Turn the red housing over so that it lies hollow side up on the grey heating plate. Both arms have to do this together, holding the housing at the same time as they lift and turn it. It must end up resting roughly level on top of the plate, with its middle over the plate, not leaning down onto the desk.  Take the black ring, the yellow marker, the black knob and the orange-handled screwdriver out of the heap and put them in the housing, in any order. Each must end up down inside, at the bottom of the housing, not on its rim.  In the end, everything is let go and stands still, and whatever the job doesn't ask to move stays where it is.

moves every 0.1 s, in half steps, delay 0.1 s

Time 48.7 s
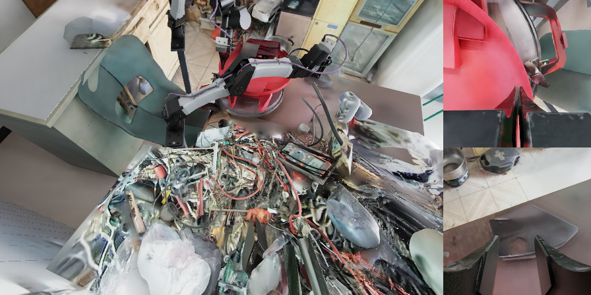C563 R617683456561536571576500434044 L503668439487573433401493512000

R509538500 L532394571480480478500
R512540501 L544392594480472474500
R511544500501506502500 L551408615482466473500
R511550500502506504500 L550422622483462472500
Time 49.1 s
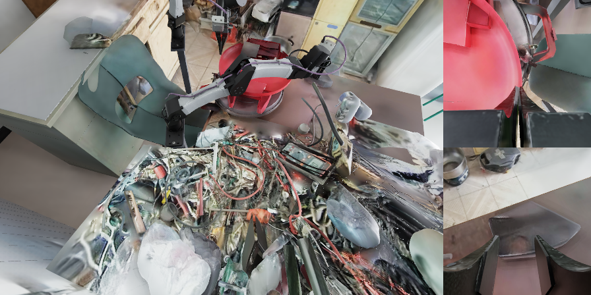C563 R617683456561535571576500434044 L502653453496568427400499504000

R511554500502506504500 L548442628487460475500
R510558498502506504500 L547452630489458474500
R510558498502504504500 L547462635489454474500
R508560499501504506500 L546468637490452474500
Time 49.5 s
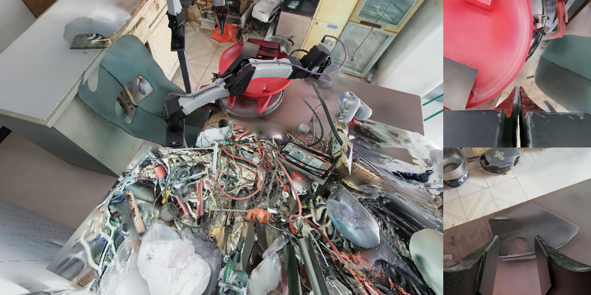C563 R617683456562534571576500434044 L504647474514565425401504485000

R508558499501504506500 L544472625493454475500
R508558499501504506500 L544474610495456474500
R508556499501504506500 L541482583497466477500
R508556499501506506500 L538486566497470479500
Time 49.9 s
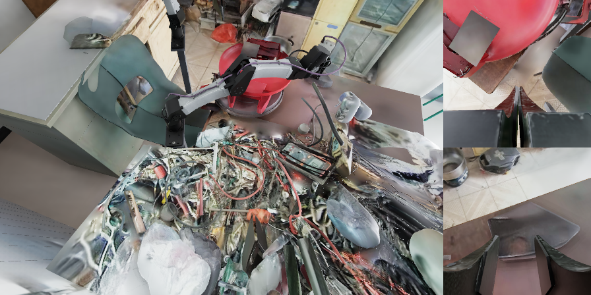C563 R618684456562534571576500434044 L505645490530562428406508467000

R506552499501504506500 L538486542498480481500
R504538498 L538484527498486481500
R504514500 L539482518498488481500
R499516498 L538484516498490481500
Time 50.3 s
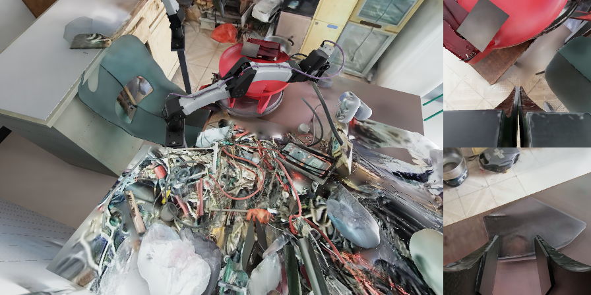C563 R618688456562535570575501433044 L505645495535562430408508461000

R499516498 L538484516501490482500
R498514496 L540482515500490480500
R497514499 L538480512500490480500
R497514499 L534482507500492480500
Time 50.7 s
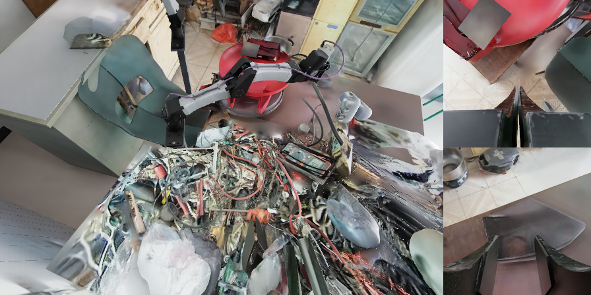C563 R619688456562534570574501433044 L506645496537562430409509460000

R497514499 L530484504499494483500
R498514496 L526486504501496487500
R498514496 L519490503500496491500
R497514497 L512494501
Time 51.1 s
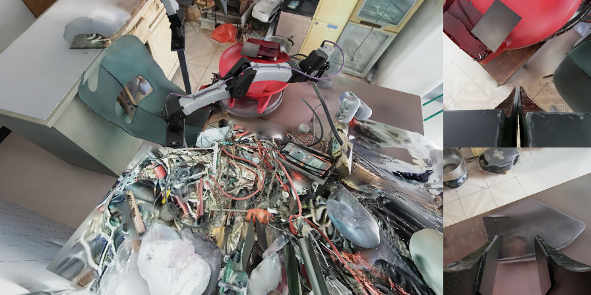C563 R619688456562534570574501433044 L509643497542559431411515458000

R497514499 L506498499
R497514499
R497512497
R497512497
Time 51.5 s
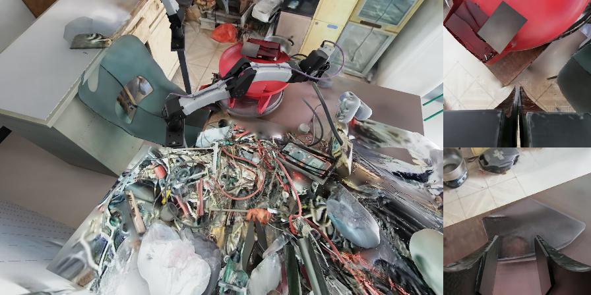C563 R619688456562534570574501433044 L510643497544558432411517457000

R497512499
R497512499
R497512499
R497512497
R498512496
R497512499
R497512499
R497510499
R498510496
R497514497
R495516498498500505500
R492518497497500508500
R490522498497500508500
R489522496495502509500
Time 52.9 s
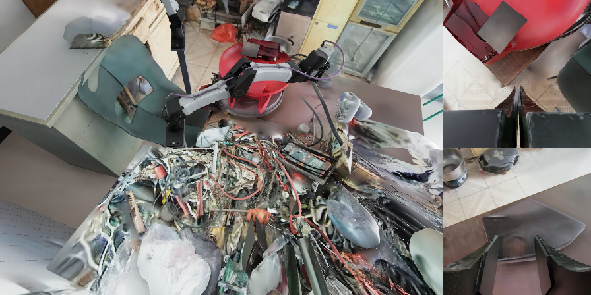C563 R619688456563534570574501433044 L510643497544558432411516457000

R489520494492502508500
R489522490490508511500
R488520488487512515500
R486520484484518518500
R482520479482522523500
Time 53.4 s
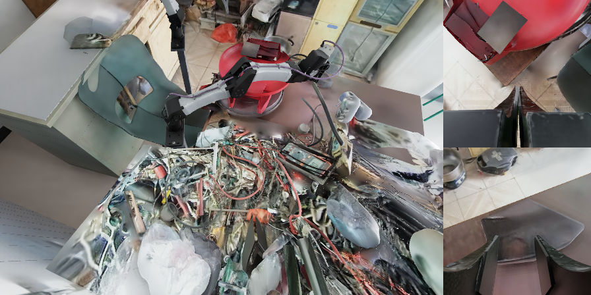C563 R619688457564534568573500431044 L510643497544558432411516457000

R481520476479528527500
R479522472479534531500
R475522469481536530500
R474522466485534531500
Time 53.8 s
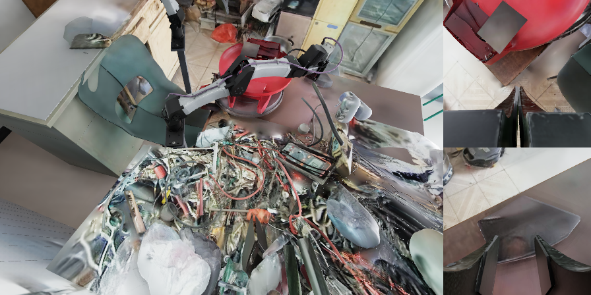C563 R619688456570541559565499424044 L510643497544558432411516457000

R474522466486532528500
R473520464486532528500
R470520463486534528500
R468520462487534530500
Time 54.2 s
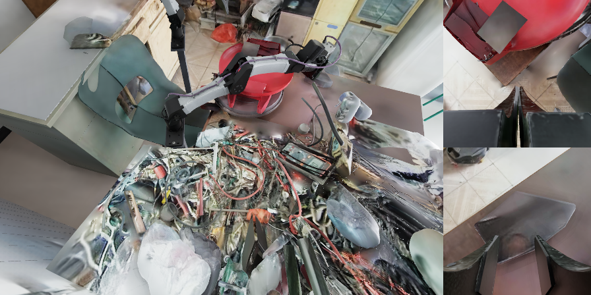C563 R619689455575547546552500415044 L510643497544558432411516457000

R465520461489532529500
R464520459489530529500
R466520463490526526500
R467520460490524526500
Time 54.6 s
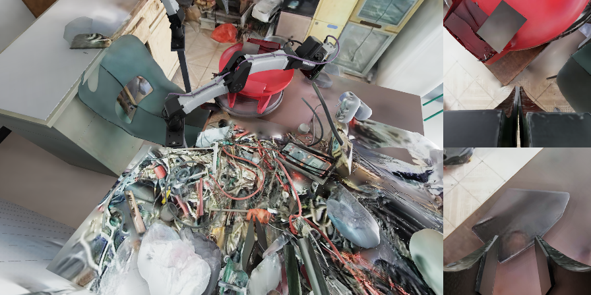C563 R618689454579550536541502409044 L510643497544559432411516457000

R467518460489520525500
R468518462488516523500
R470518467489512520500
R470518467489508520500
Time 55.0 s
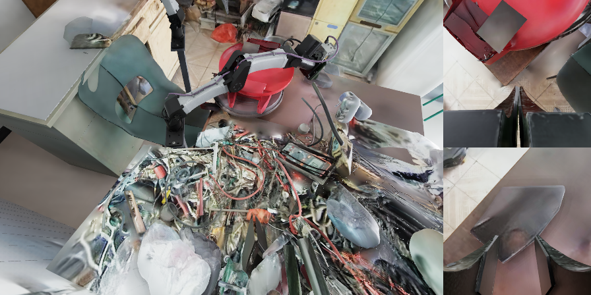C563 R617689453580551531535503406044 L510643497544559432411516457000

R470518467489506520500
R471518469489504520500
R472518471489504520500
R472518471489504520500
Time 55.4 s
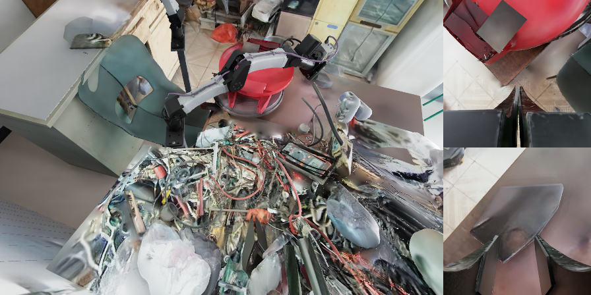C563 R617689453580552530534503406044 L510643497544559432411516457000

R473518473489504520500
R473518475490502517500
R477518477492502517500
R482518484495500513500
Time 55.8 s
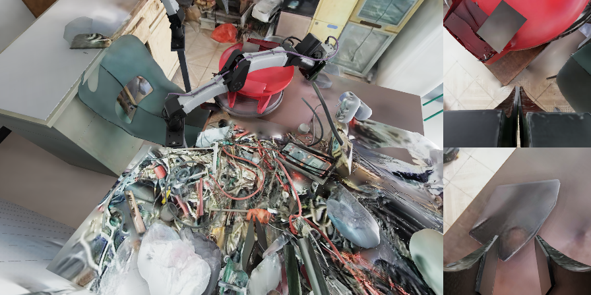C563 R616689451579555527532502405044 L510643497544559432411516457000

R483518486494500511500
R484518488494498511500
R484518488496498511500
R485518487496498511500
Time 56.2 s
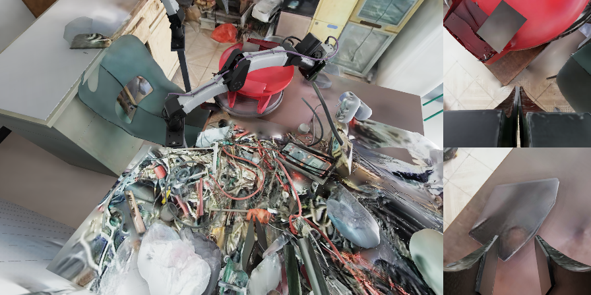C563 R615689451579556527531501405044 L510643497544559432411516457000

R486518489496498511500
R490516491498498510500
R490516491497498508500
R491516495499498507500
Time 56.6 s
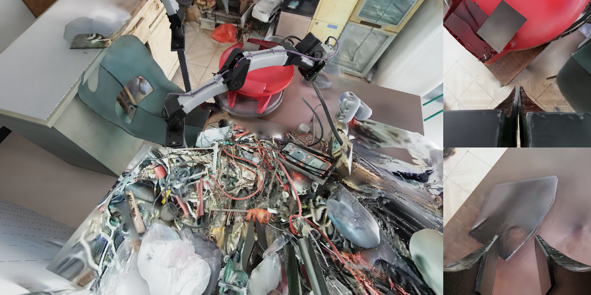C563 R614689450577558526531501405044 L510643497544559432411516457000

R495516498
R495516498
R495516498
R495516498
R495516498
R495516498
R495516498
R495516498
R495516498
R494504496
R494492496499498503500
R499480498503492497500
R507466501506486493500
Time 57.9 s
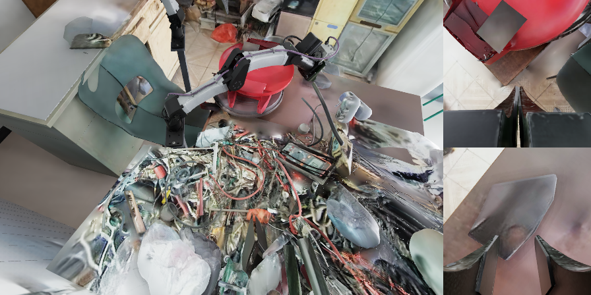C563 R614689449577559526531501405044 L510643497544559432411516457000

R520464506511476484476
R536460517515468476476
R547462517516462467465
R556464512516462462479
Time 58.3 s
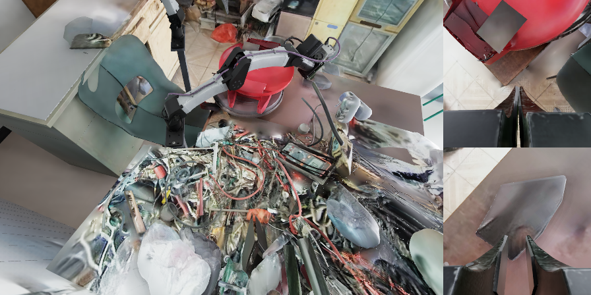C563 R614689450573557536542504409010 L510643497544559432411516457000

R557478514515464460491
R553488527517464460500
R543496533514470463500
R531506536511478471500
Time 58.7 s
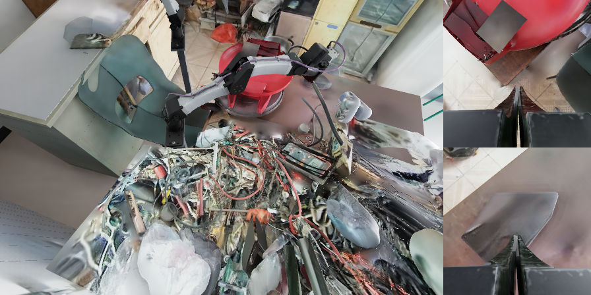C563 R620689447573548548553503415000 L510643497544559432411516457000

R522512536508484479500
R515518535506488484500
R511518530506488489500
R508518527507490490500
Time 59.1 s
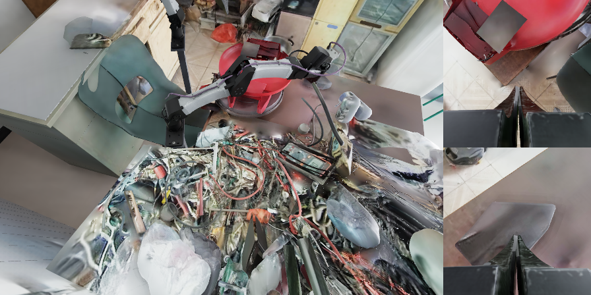C563 R622689447575544550555501417000 L510643497544559432411516457000

R504518520506490493500
R502518514504490494500
R500518504505488496500
R497516497503488497500
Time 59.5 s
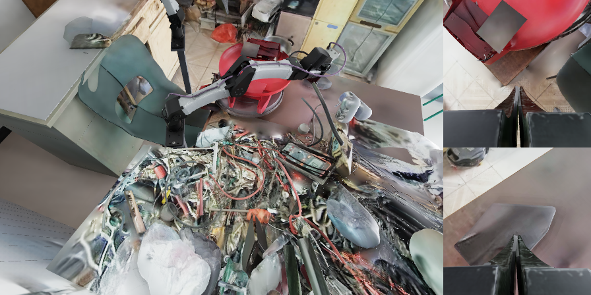C563 R622689448574543552557501418000 L510643497544559432411516457000

R493516488500490500500
R490518478499492503500
R488518468498494505500
R486518464497494508500
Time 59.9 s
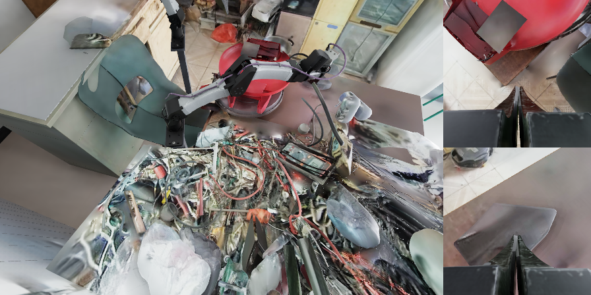C563 R621689446573541555560501420000 L510643497544559432411516457000

R489518465496494506500
R488518468496496506500
R490518472496498506500
R491518475498498505500
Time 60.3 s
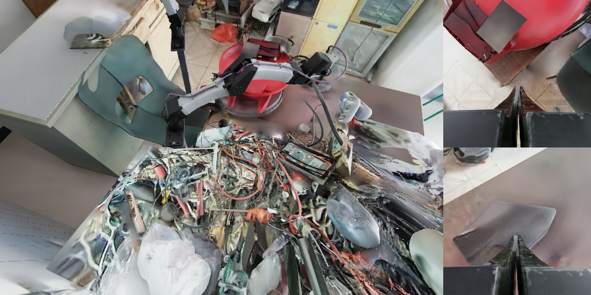C563 R620689442571543556562501421000 L510643497544559432411516457000

R493518484
R494518487
R497518488
R498518490
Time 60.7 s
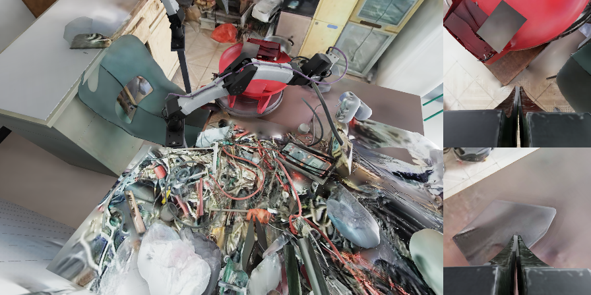C563 R620689441570543556562501422000 L510643497544559432411516457000

R498516490
R498518490
R498518490
R498518490
R498516490
R498516490
R498516490
R498518490
R498516490
R497516484
R499518478
R500518470501500502500
R501518458
R502516455
